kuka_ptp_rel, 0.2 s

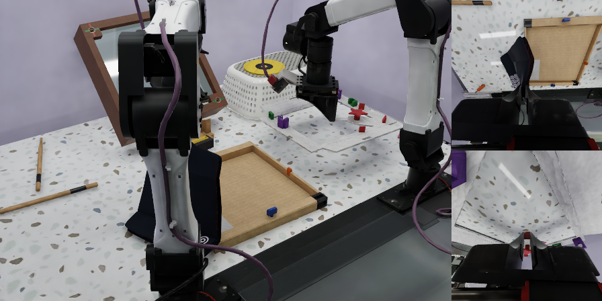R joints 8 98 73 -65 -1 -40, 276 -290 84, -1 1 -100, 73 -68 -1, 14. L joints -37 81 82 -75 -12 -31, 223 164 200, 33 1 -94, -6 -100 -3, 9. Camera -515 570 654, 71 -49 -51, -57 -82 0

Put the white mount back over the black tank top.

R: PTP_REL {A1 -4.37, A2 0.25, A3 0.26, A4 0.00, A5 -0.01, A6 -2.53}
R: GRIP(0.0)
L: PTP_REL {A1 -2.62, A2 2.24, A3 2.30, A4 -0.87, A5 -0.81, A6 -2.22}
L: GRIP(0.0)
